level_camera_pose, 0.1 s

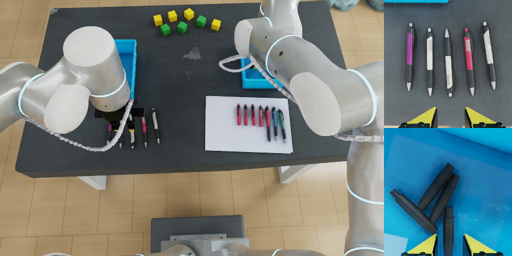R 258 945 660, 0 100 0, 29 0 -96, 21. L -192 829 340, 0 100 0, 100 0 3, 23. Camera 967, 1 92 38, 100 -1 0
R564736415500600500529500404021 L452707335500600500600500503023

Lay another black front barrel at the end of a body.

R564737415500600500529500404019
